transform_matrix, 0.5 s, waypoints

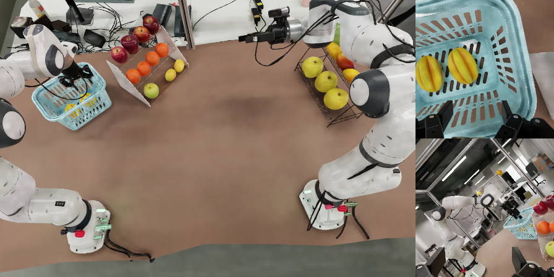R 558 -206 447, -13 99 3, 75 12 -66, 89. L 593 535 207, 6 0 -100, 40 -91 3, 72. Camera -160 -21 1158, 40 -2 -92, -9 -100 -2
right matrix: 0.653 0.746 -0.131 0.558 0.065 0.118 0.991 -0.206 0.755 -0.655 0.029 0.447; gripper: 0.089
left matrix: 0.913 0.403 0.062 0.593 0.404 -0.915 -0.005 0.535 0.055 0.029 -0.998 0.207; gripper: 0.072

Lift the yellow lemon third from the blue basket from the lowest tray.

right matrix: 0.652 0.746 -0.132 0.558 0.066 0.118 0.991 -0.206 0.755 -0.655 0.028 0.446
left matrix: 0.989 -0.037 0.142 0.600 -0.014 -0.986 -0.164 0.319 0.146 0.160 -0.976 0.218
